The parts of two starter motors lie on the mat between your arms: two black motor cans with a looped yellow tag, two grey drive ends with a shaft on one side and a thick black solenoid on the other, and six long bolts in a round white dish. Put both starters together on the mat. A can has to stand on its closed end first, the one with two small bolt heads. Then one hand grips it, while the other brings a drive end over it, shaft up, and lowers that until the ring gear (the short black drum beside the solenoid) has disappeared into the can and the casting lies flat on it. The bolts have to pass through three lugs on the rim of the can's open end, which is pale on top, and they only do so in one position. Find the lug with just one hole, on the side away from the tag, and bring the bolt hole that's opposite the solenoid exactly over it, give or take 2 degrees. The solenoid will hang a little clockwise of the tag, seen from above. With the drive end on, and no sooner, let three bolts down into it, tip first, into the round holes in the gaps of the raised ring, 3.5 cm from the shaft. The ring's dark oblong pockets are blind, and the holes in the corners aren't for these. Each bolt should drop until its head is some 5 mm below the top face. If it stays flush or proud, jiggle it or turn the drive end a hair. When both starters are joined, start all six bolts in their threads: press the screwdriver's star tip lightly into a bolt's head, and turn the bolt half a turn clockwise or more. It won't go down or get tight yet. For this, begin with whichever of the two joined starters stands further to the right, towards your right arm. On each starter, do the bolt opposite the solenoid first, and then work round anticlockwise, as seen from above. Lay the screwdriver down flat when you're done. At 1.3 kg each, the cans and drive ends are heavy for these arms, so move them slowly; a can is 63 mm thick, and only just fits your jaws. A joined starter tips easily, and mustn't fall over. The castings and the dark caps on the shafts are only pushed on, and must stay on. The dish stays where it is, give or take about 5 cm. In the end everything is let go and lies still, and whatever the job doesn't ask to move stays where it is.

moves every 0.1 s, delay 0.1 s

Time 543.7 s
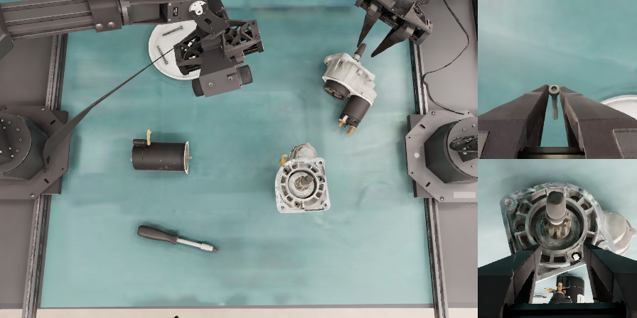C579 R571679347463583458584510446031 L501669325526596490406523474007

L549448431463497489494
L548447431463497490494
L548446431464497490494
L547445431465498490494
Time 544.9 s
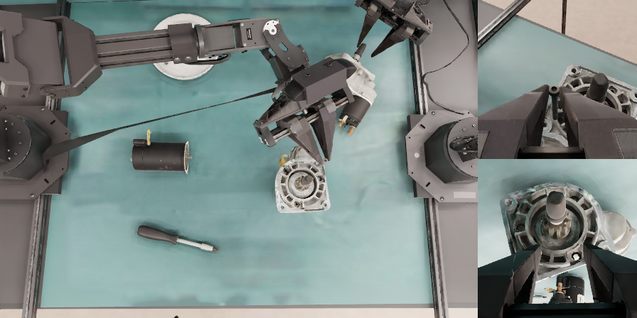C579 R571679347463583458584510446031 L538645276546545423415498448007

L499491491499501497494
L498490491499502497494
L498488490499502497494
L498489491499502498494
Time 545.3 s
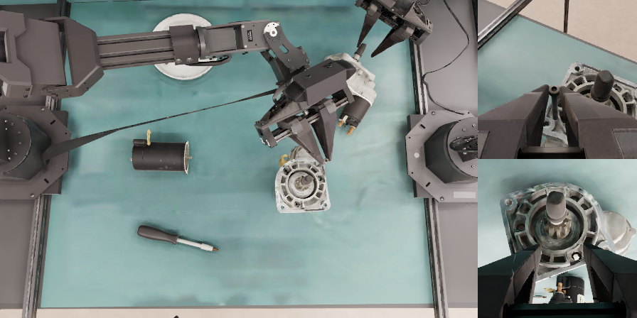C579 R571679347463583458584510446031 L539645276547544423415498447007

L499490492
L499490494
L499491497
L500491500
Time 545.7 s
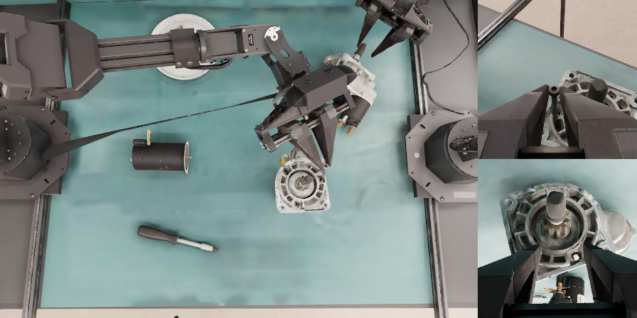C579 R571679347463583458584510446031 L538645273545543422414497449007

L500492500
L500494500
L500495500
L500497500
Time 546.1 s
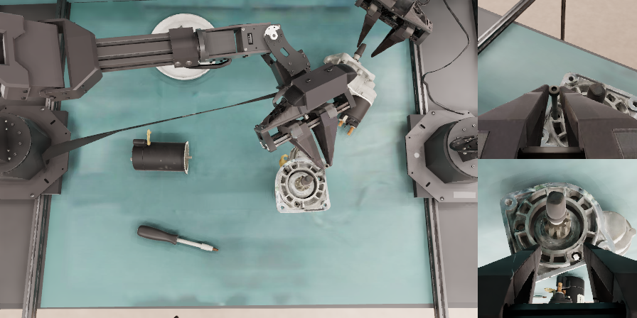C579 R571679347463583458584510446031 L538643273546543422414498449007

hold
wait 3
L502502498
L503503495501500501494
L504503494
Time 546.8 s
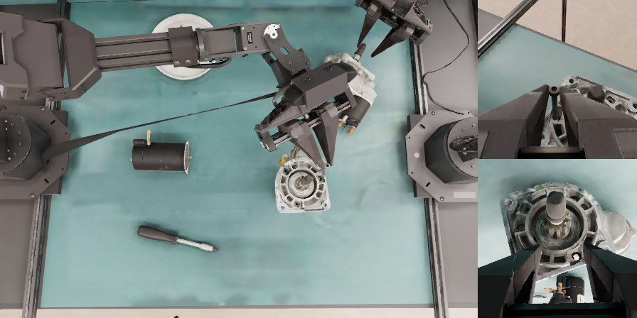C579 R571679347463583458584510446031 L538642273546543422414499449007

L504506492502500502494
L503508495
L503509498
L502510501
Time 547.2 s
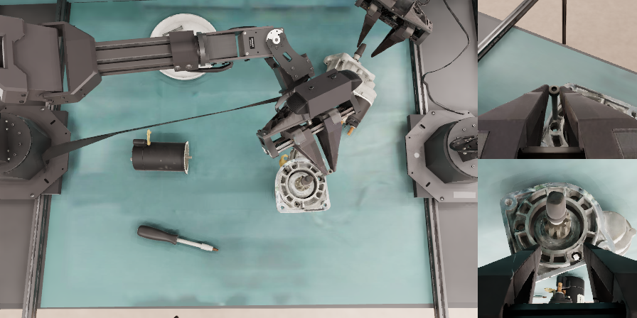C579 R571679347463583458584510446031 L539641271546544423414501449007

L502510502
L502510502
L502510501
L502513501
L501515501
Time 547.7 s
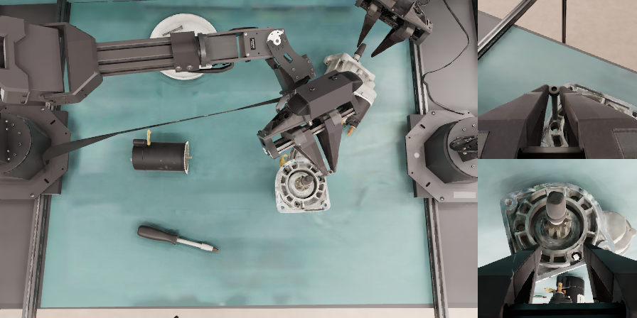C579 R571679347463583458584510446031 L539642271546545423414500449007

L501511501
L500509500
L499508500
L499507500
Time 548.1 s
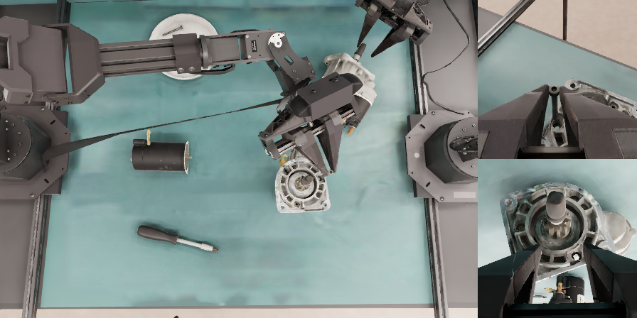C579 R571679347463583458584510446031 L540644271546545423414500449007

L499507500
L499507500
L499506500
L499505500
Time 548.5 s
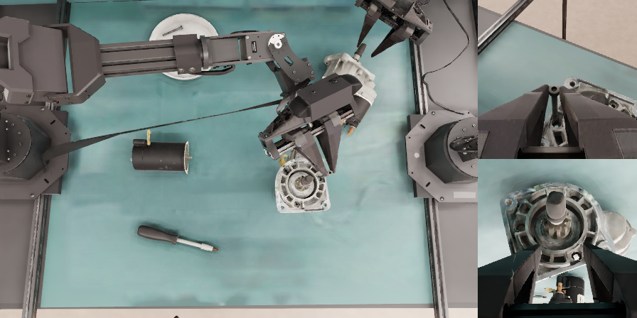C579 R571679347463583458584510446031 L540645271546545423414499449007

L499502501
L500501501
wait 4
L501503500
L501506500
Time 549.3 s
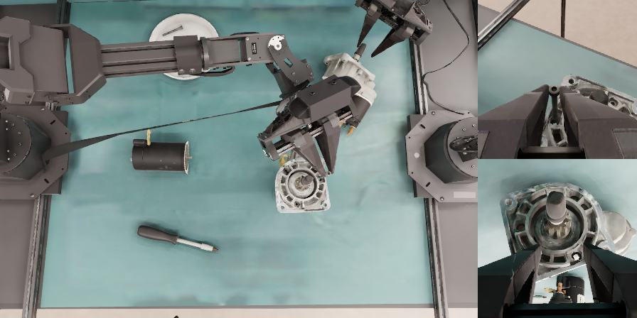C579 R571679347463583458584510446031 L539646271545545423414499449007

L500510500
L500513500
L500516500
L500518500
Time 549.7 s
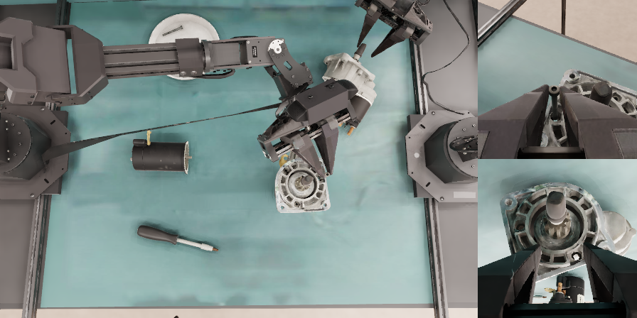C579 R571679347463583458584510446031 L540649271545545423414499449007

L500513500
L500511501
L499503500
hold
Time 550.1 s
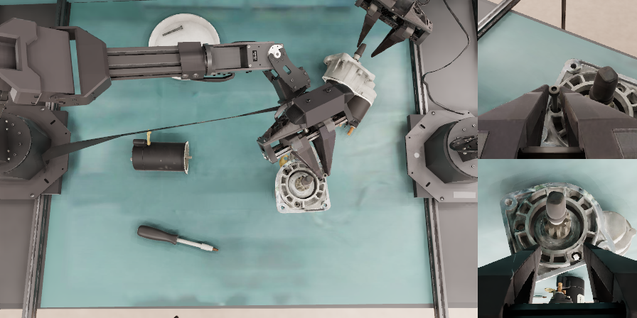C579 R571679347463583458584510446031 L540653271545545423414499449007

hold
hold
hold
L500500500501500500514
L500500500501500500510
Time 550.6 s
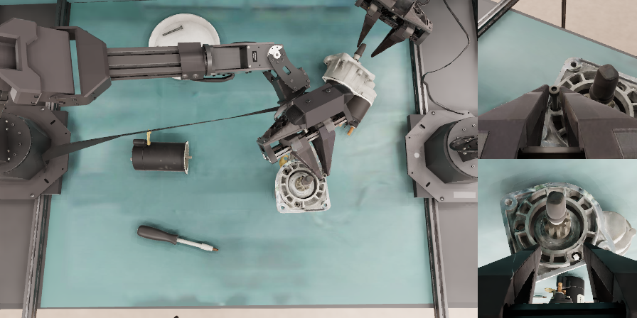C579 R571679347463583458584510446031 L540653271545545423414499449008

L500499500500500500508
hold
L500498499
L500498500
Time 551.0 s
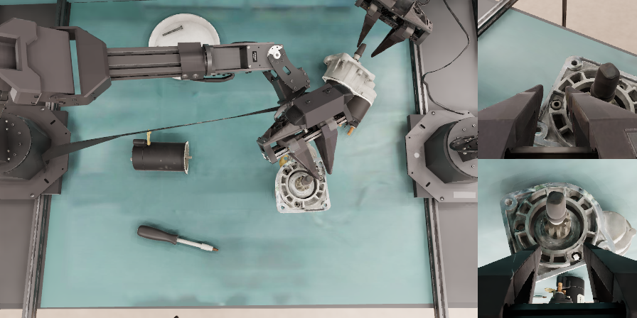C579 R571679347463583458584510446031 L540653271545545423414499449016

L500498500
L500498500
L497490506
L493483512
L486477517504499503500
L480472523507496507500
L469486519515492517514
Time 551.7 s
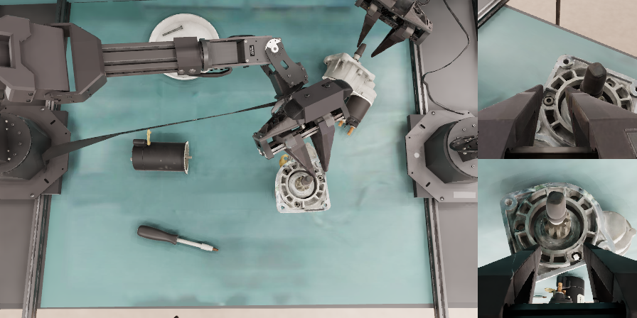C579 R571679347463583458584510446031 L537650273543548424414496449016

L460504513522488527514
L454516509526486531521
L450520504527485532514
L445522502526485533522
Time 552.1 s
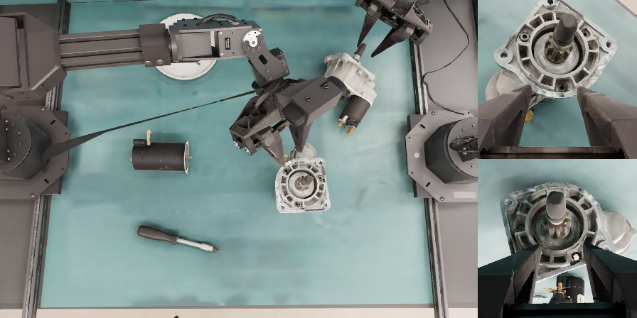C579 R571679347463583458584510446031 L523653279532576444428482433038

L442524503525485534515
L442524506527484532518
L443525507529483530511
L445523506532482527511
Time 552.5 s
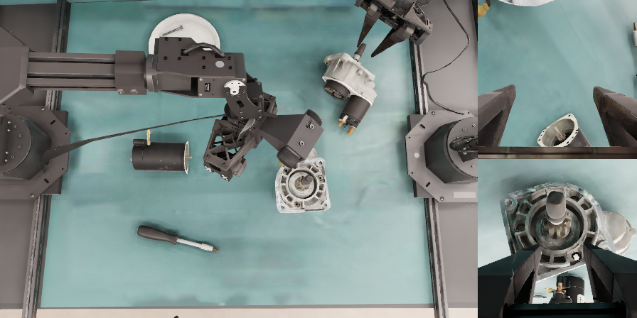C579 R571679347463583458584510446031 L501662281503597474454478414061

L446523507533482525506
L448521507533482525500
L450520507533481526500
L453523509530482523500
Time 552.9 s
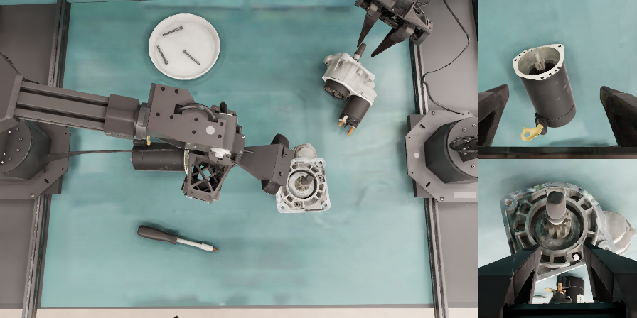C579 R571679347463583458584510446031 L482668282474596507481502402069

L455527512527484520500
L465526513517491511500
L475525514509496503500
L487516511504499500500
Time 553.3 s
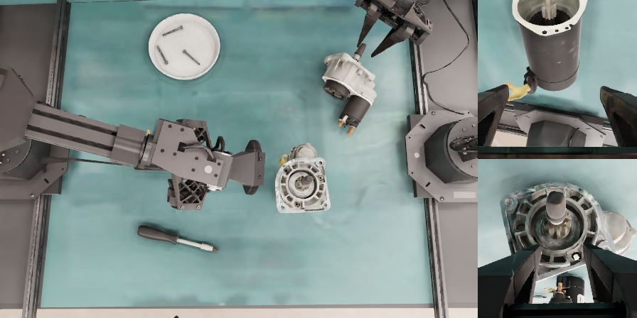C579 R571679347463583458584510446031 L467675285453585524495524403069

L495506508503500499500
L498501506
L499500506
L499500506
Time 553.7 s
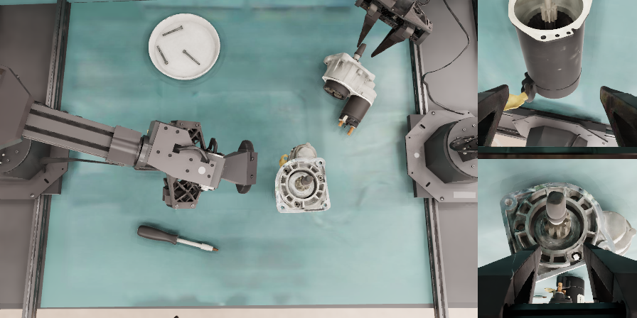C579 R571679347463583458584510446031 L465678286454585524495525403069

L499499505
L500500504
L500500502
hold
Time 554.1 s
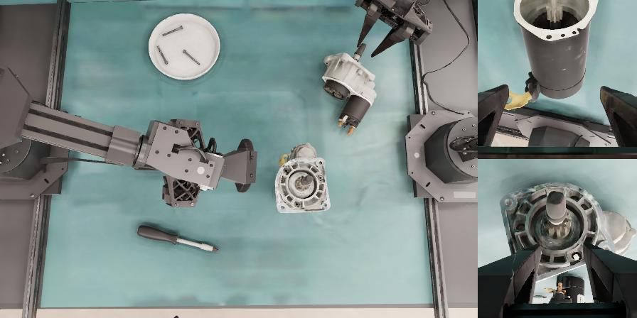C579 R571679347463583458584510446031 L465678287454585526495527404069

hold
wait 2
L495511503500499499500
L491521505
L487531507500498498500
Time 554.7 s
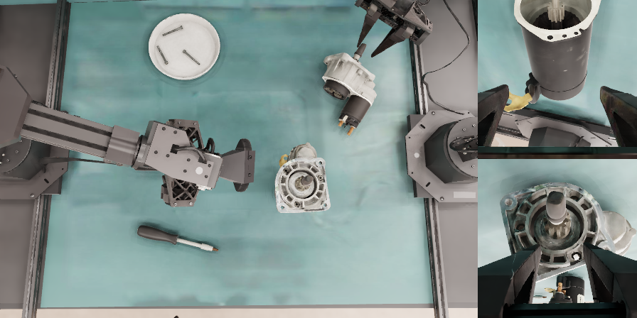C579 R571679347463583458584510446031 L464680287454585526496527404069

L485535508499498498500
L486534509
L487531509
L490524507
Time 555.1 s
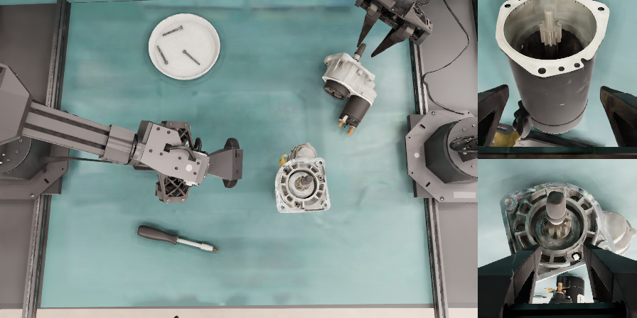C579 R571679347463583458584510446031 L459691289456586525497527404069

L491521506
L494514504
L496510503
L498507502
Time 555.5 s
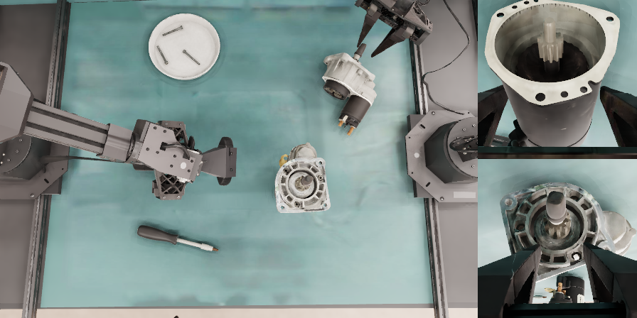C579 R571679347463583458584510446031 L457695291457587525498526404069

L498506502
L498506501
L498506501
L498504501501499501460
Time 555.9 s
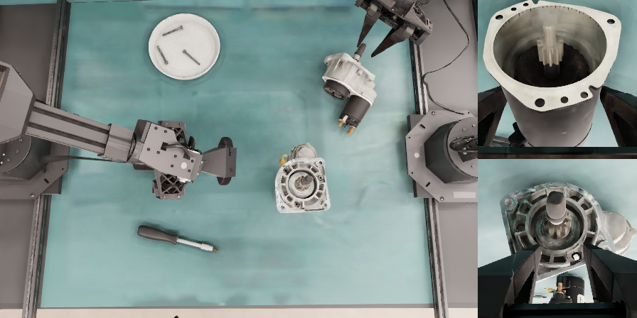C579 R571679347463583458584510446031 L456696291457587525498527404069

L499502501501499501460
L499501500500500500460
L499501500500500500460
L499501500500500500460
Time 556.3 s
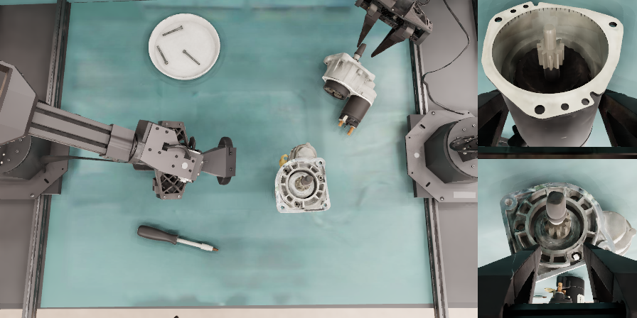C579 R571679347463583458584510446031 L456697291456586525498527404061

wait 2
L500491500
L500482500
L499471500
L501462500
L514457503494504494490
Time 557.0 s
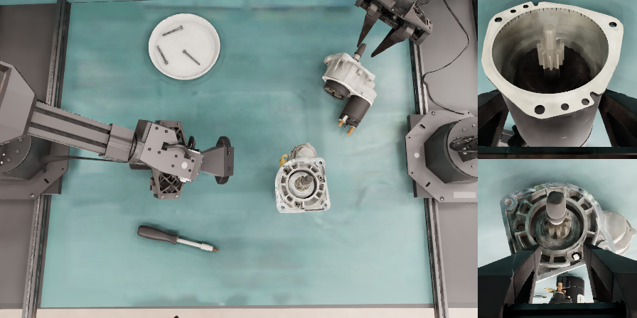C579 R571679347463583458584510446031 L454694291453584525498527404061

L524458505489508489490
L534466509485511485490
L539472512483512483490
L542477513482513481490
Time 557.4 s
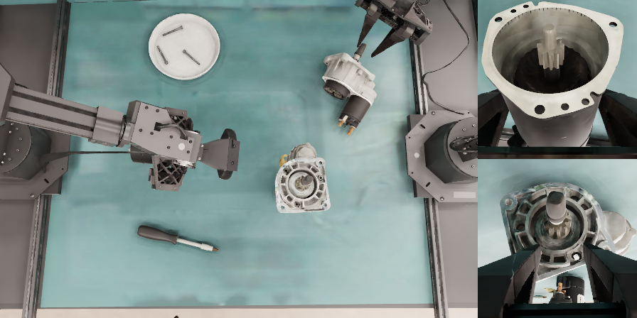C579 R571679347463583458584510446031 L460687293460590517490514402061

L543477513482513480490
L545476513482513479490
L546474513482512479490
L546473512481511478490
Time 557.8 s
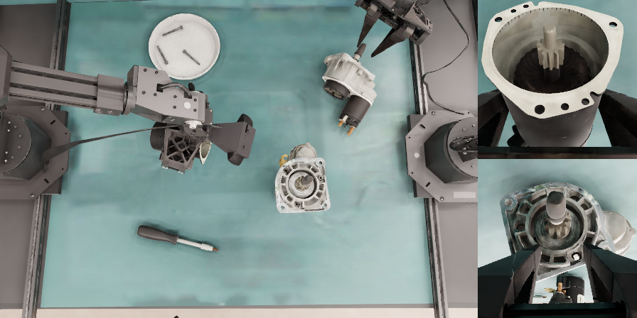C579 R571679347463583458584510446031 L471687297475597501474494403061

L546474511481511479490
L547475511481510478490
L547476511481510478490
L548476512483510476490
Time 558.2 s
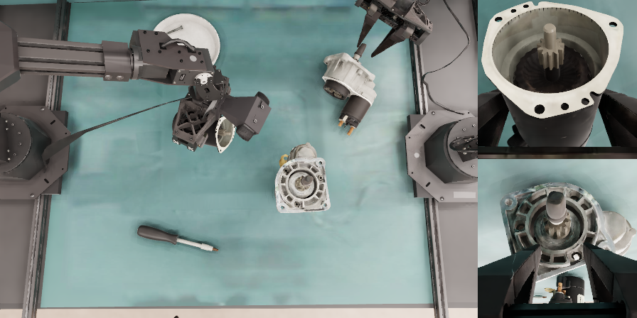C579 R571679347463583458584510446031 L483684301492598480459478411061

L549475514485510475490
L550474515486509473490
L550473515487509473490
L548472512487509472490
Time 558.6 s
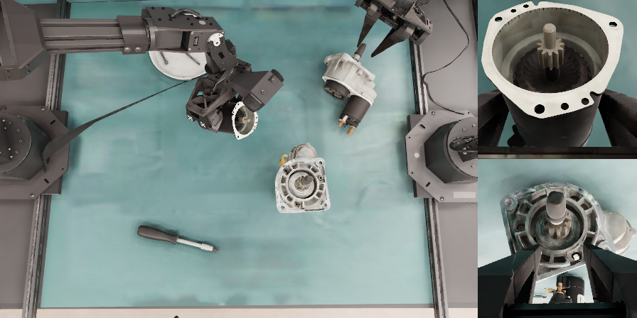C579 R571679347463583458584510446031 L496684306509592462443474422061

L547470510487509472490
L546468509487509471490
L544466507486508471490
L542465507486507470490
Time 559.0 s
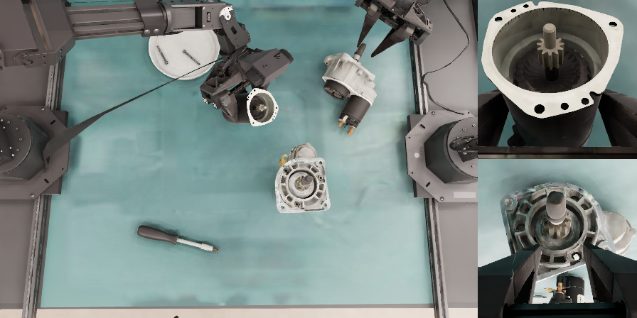C579 R571679347463583458584510446031 L509683309525581447428479434061

L540464508486506470490
L538464509486505470490
L535464510487504470490
L527474507489502475490
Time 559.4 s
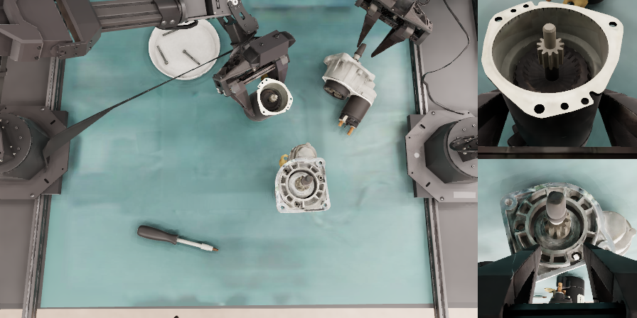C579 R571679347463583458584510446031 L518683311539563433418489443061

L520482505491500481490
L513487500493500487490
L511487498495499491490
L511479497497499491490
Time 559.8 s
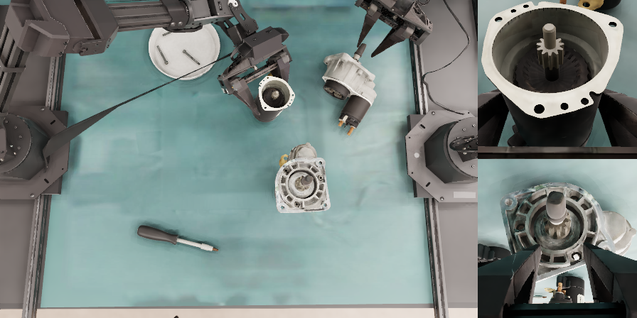C579 R571679347463583458584510446031 L521687313544552427417494445061

L510476497498500492490
L509476498499500493490
L508477498499500493490
L509477498499500493490
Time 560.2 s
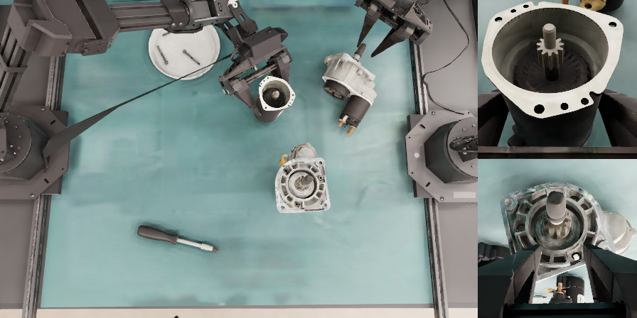C579 R571679347463583458584510446031 L522687313545551427417495445061

L508477498498500493490
L508477498498499494490
L507479498499500495490
L506483499501500496490
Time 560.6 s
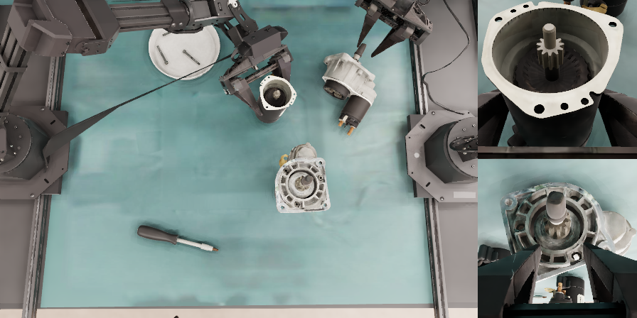C579 R571679347463583458584510446031 L523686312547548426417495444061

L504484500501500496490
L503487500501500497490
L503487500
L502489499
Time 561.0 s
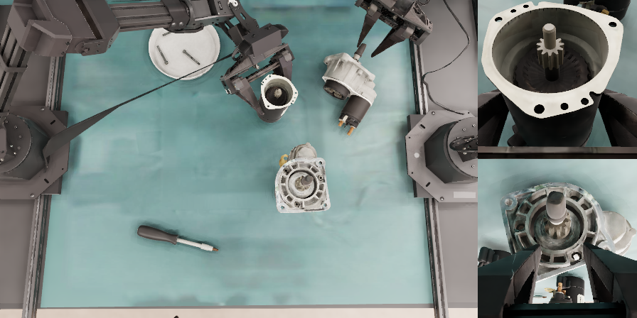C579 R571679347463583458584510446031 L523685313548547426417496444061

L502490500
L501491500
L501492500
L501493500
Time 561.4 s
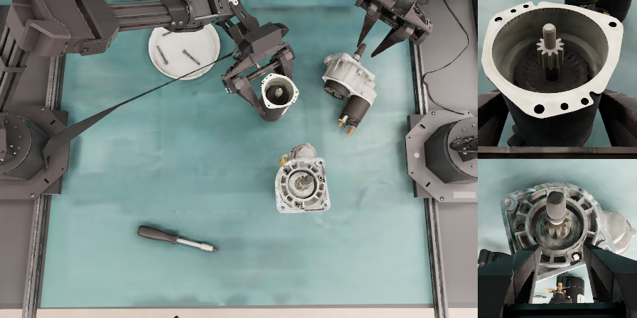C579 R571679347463583458584510446031 L524684313548547426417497444061

L501494500
L501495500
L501495500
L500498500
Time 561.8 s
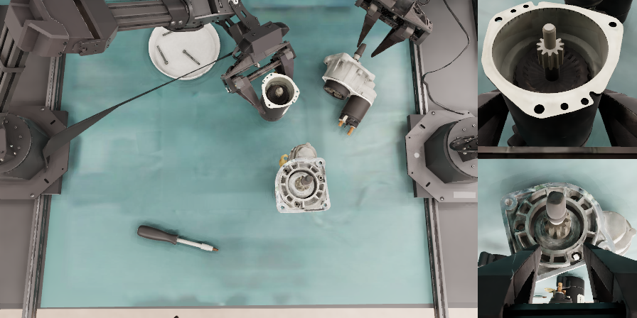C579 R571679347463583458584510446031 L524683313548547426417498444061

hold
hold
hold
hold
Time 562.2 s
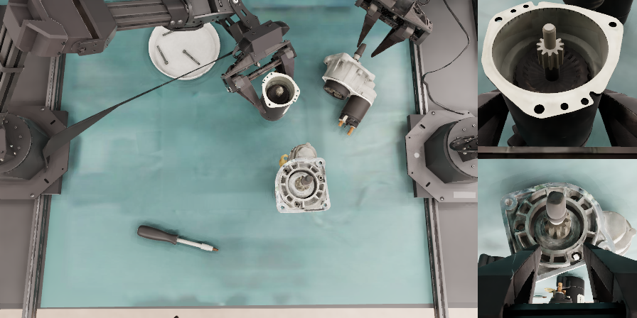C579 R571679347463583458584510446031 L524682313549547426417499444061

hold
L499503500
L500503500
L499505500
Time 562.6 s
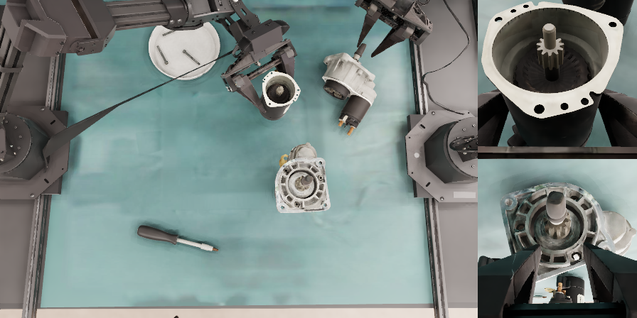C579 R571679347463583458584510446031 L524681313549547427417499444061

L499505500
L499507500
L499507499
L499508500
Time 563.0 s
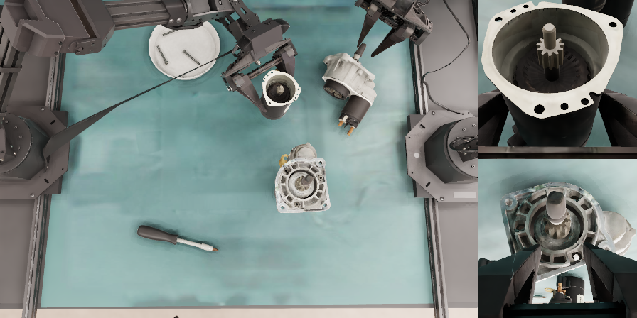C579 R571679347463583458584510446031 L524680313549547427417500444061

L499508499
R496507498500498498500 L499515499
R492514497500497497500 L499520499498500501490
R490519494499497497500 L498524499
R490521493499498498500 L497529499497500502490
R492519493 L496531499497500503490
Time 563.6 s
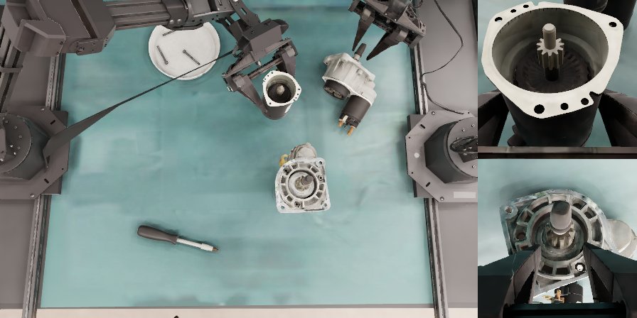C579 R569683347466584458585509448031 L525681313550546427417502444061

R493518491 L496530500497500504490
R495515491 L496528500498500504490
R496513491 L496527500498500503490
R497509493 L497523500498500503490
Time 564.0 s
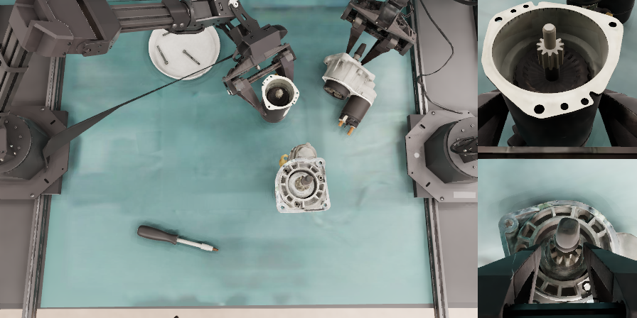C579 R567687345466584458585508447031 L525685312550545426417501445061

R499506494 L497521500498500503490
R499505495 L497519501498500503514
R500504495 L497517501499500503510
R500504495 L497516501499500503509
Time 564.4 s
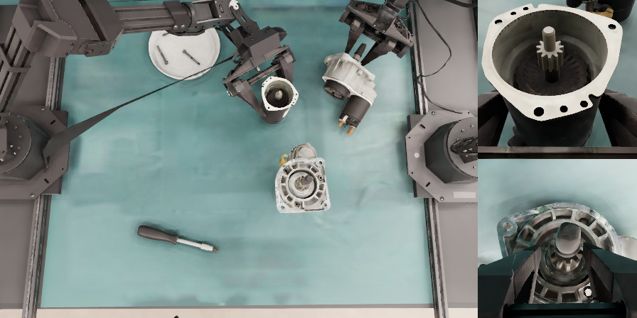C579 R567688345466584458585508447031 L525685312550544426417500444065

R500504495 L494522501501500504500
R500503497 L493523501501501505500
R500502498 L494521500500501504500
L495516500500500504500
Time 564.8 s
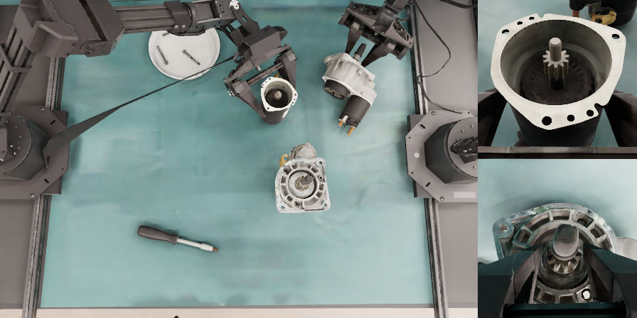C579 R567689344467584457585507448031 L525686312550544426417500444069

L497509500
L497506500
R499500500500500500469 L491499510
R499500500500500500469 L486492521
